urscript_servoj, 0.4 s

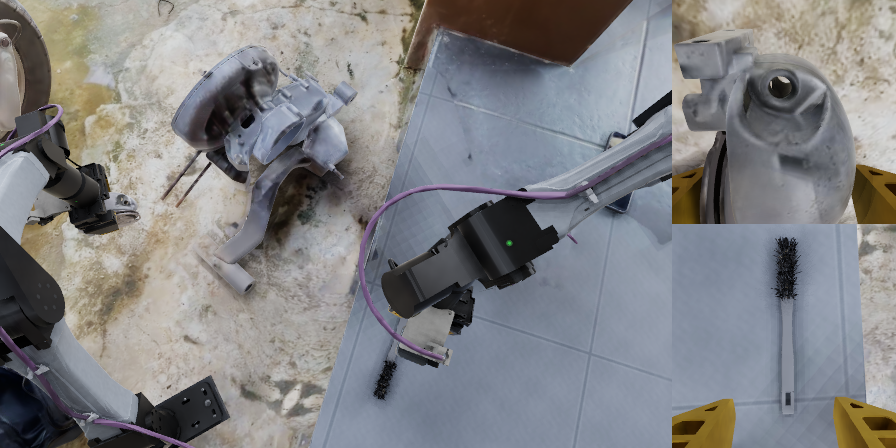R joints 89 62 48 -58 -16 -38, -44 -117 309, -27 31 -91, 76 65 -1, 46. L joints -8 132 97 -55 -1 -88, 426 286 158, 0 2 -100, 99 -16 -1, 64. Camera 1 2 976, 21 -11 -97, -48 -88 0
servoj([1.5583, 1.0858, 0.8453, -1.0081, -0.2810, -0.6629]) # right
rq_move(128) # right
servoj([-0.1361, 2.3004, 1.6910, -0.9684, -0.0199, -1.5400]) # left
rq_move(79) # left

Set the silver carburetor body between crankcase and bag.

rq_move(127) # right
servoj([-0.1325, 2.4388, 1.8052, -1.1735, 0.0111, -1.6544]) # left
rq_move(191) # left
